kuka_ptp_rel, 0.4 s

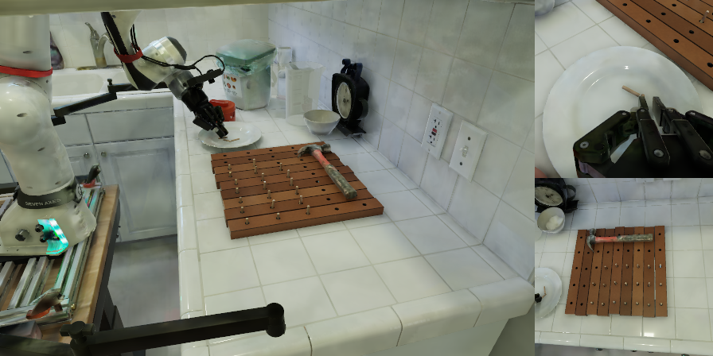R joints 11 15 38 -134 -70 119 -41, 438 260 37, 54 -47 -70, -64 -77 2, 15. Camera 344 -796 500, 19 83 -52, 97 -23 0

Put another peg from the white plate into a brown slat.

PTP_REL {A1 -0.11, A2 -0.01, A3 0.16, A4 0.03, A5 0.00, A6 0.02, A7 0.04}
GRIP(14.5)
